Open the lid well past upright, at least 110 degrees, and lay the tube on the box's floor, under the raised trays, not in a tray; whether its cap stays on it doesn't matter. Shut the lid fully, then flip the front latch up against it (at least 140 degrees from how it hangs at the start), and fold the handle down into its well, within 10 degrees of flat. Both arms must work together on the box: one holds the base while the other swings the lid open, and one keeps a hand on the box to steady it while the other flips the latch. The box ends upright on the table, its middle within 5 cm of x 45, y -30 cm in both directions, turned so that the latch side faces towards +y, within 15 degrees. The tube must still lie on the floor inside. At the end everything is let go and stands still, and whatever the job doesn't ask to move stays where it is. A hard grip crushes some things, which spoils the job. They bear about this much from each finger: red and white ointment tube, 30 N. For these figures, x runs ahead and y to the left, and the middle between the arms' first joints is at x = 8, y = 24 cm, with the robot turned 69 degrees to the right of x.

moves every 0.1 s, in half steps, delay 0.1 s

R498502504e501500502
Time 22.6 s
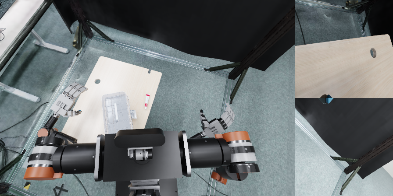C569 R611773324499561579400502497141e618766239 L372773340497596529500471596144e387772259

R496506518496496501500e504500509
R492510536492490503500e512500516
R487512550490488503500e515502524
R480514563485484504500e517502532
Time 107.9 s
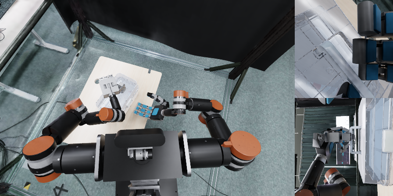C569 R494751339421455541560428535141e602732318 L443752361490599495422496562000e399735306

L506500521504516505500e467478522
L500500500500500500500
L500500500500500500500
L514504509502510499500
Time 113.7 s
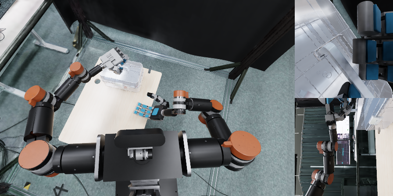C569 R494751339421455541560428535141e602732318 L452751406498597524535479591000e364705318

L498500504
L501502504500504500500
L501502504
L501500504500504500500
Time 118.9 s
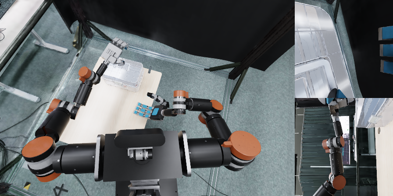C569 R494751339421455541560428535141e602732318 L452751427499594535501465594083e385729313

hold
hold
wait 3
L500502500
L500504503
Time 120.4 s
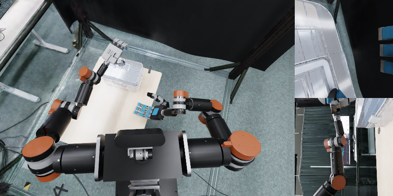C569 R494751339421455541560428535141e602732318 L452753428499594535501465594083e387729313

L500506500
L500500500
L500500500
hold
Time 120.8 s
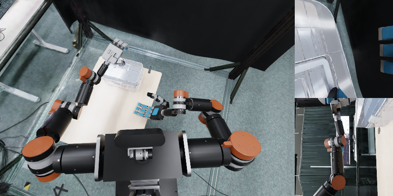C569 R494751339421455541560428535141e602732318 L452753428499594535501465594082e388729313

hold
L498476494511504504500
L497450490523508510500
L496444488523508510500
L498442487520508507500
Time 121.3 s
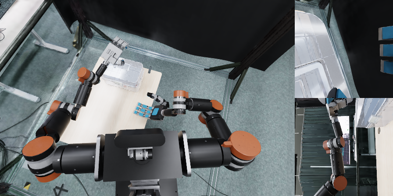C569 R494751339421455541560428535141e602732318 L452746427496589545506455589083e384731312

L496442488519506506500
L496444488518506504500
L498470494511504502500
L497494500
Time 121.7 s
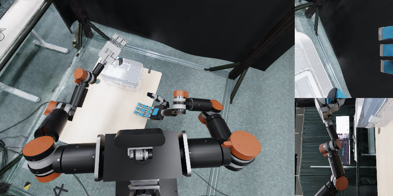C569 R494751339421455541560428535141e602732318 L451734424496582557512443582083e379732311

L500500500
hold
hold
hold
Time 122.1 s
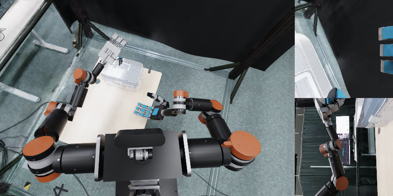C569 R494751339421455541560428535141e602732318 L451734424496581558512443581083e379732311

hold
hold
hold
hold
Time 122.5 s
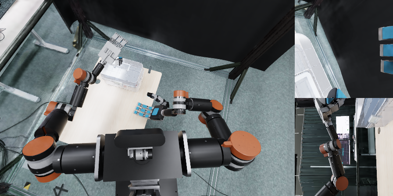C569 R494751339421455541560428535141e602732318 L451734424496581558512443581083e379732311

hold
hold
hold
hold
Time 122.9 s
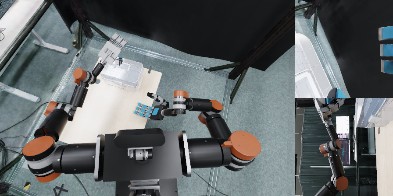C569 R494751339421455541560428535141e602732318 L451734424496581558512443581083e379732311

done
